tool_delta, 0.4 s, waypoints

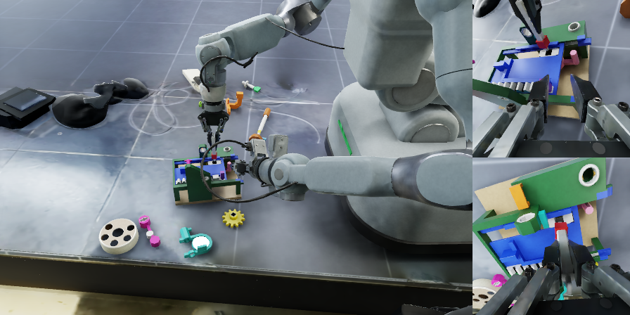R -70 745 910, -1 97 -24, 100 0 -6, 12. L -2 746 825, -45 55 70, 89 33 30, 24. Camera 873, 0 65 76, 100 0 0

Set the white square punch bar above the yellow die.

R503499512501501501488 L500500500500500500499
